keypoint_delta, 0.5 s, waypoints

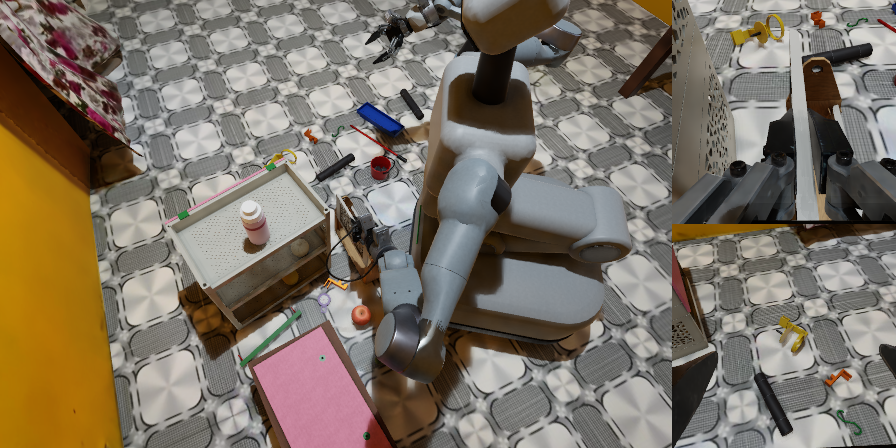R 113 831 1154, -81 57 -16, -22 -2 98, 101. L 54 1097 655, -38 46 80, 91 2 42, 9. Camera 1366, 0 87 50, 100 0 0

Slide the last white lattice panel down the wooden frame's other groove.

L507516490487486501503487508
